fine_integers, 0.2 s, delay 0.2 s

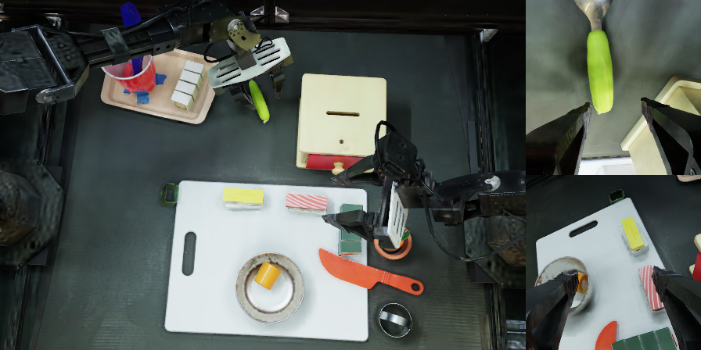R 14 -113 192, 6 85 -52, 91 -26 -32, 62. L 240 3 40, -15 -27 -95, 39 -90 20, 43. Camera -143 -11 924, 25 1 -97, 4 -100 0
1365,-11253,19211,-18690,-11679,-7307,6160,24045,318,3952,28301,5490,-3001,4279

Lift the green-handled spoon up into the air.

1365,-11252,19213,-18679,-11682,-7315,6160,23203,587,1228,28597,5430,-3198,4246
